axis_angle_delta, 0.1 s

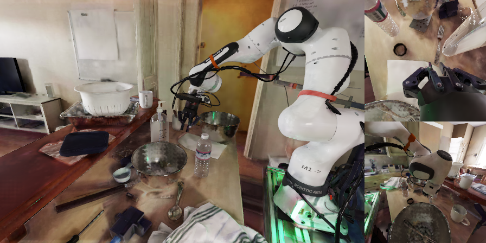R 532 -181 104, 10 41 -91, 99 -14 4, 32. Camera 214 636 505, 35 -86 -38, -92 -39 4

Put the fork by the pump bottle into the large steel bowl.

position: 1.6 0.3 -2.7; rotation: 0.45 0.19 -0.87 4.1; gripper: 3.2
